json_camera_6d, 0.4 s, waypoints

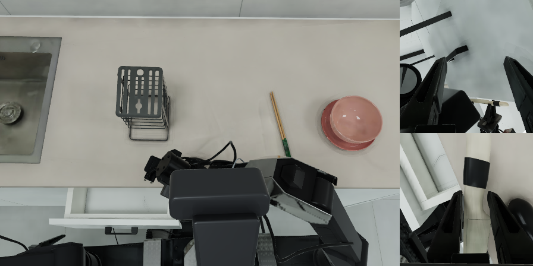R -82 124 872, -47 5 88, 41 -87 27, 21. L -406 343 972, 59 -32 74, -38 -92 -10, 56. Camera 939, 1 -33 -94
{"right": {"position": [-0.082, 0.124, 0.872], "rotation": [-0.783, -0.484, -0.390, 0.406, -0.873, 0.270], "gripper": 0.021}, "left": {"position": [-0.406, 0.343, 0.972], "rotation": [-0.714, 0.228, 0.662, -0.382, -0.919, -0.095], "gripper": 0.056}}

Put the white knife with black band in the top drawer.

{"right": {"position": [-0.224, 0.171, 0.879], "rotation": [-0.802, -0.219, -0.556, 0.111, -0.969, 0.222], "gripper": 0.000}, "left": {"position": [-0.406, 0.343, 0.972], "rotation": [-0.714, 0.228, 0.662, -0.382, -0.919, -0.096], "gripper": 0.056}}
